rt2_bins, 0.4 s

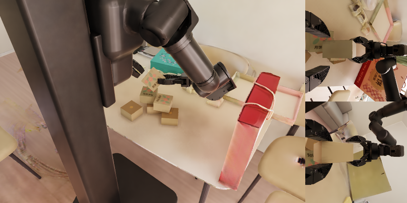R 309 -3 200, -43 89 -14, 88 38 -30, 51. L 265 96 219, 16 -81 -57, -88 -38 30, 71. Camera -519 -587 905, 61 47 -65, 61 -79 0

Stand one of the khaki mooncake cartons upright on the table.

0 127 128 127 129 129 128 139 129 128 127 128 129 127 93
